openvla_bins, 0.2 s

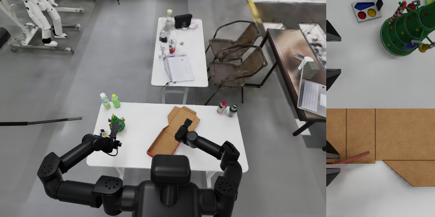R 137 245 1427, 8 41 91, 84 46 -28, 15. L -329 243 1296, -4 15 99, 97 25 0, 45. Camera 1376, 1 -55 -84

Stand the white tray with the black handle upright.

127 123 117 128 128 128 38 107 125 132 127 126 118 109
